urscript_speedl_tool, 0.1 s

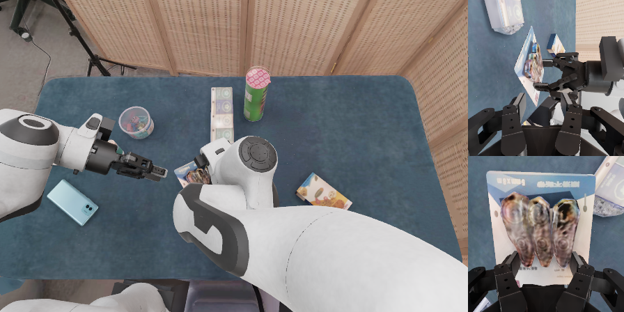R -62 736 196, -30 95 6, 80 22 55, 62. L -197 646 214, 85 51 -15, 51 -86 -8, 46. Camera 862, -1 93 38, 100 1 0

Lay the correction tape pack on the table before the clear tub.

speedl(in_tool([0.044, -0.004, -0.033, 0.16, 0.08, 0.69]), a=5) # right
rq_move(188) # right
speedl(in_tool([0.000, 0.000, 0.000, 0.00, 0.00, 0.00]), a=5) # left
rq_move(118) # left
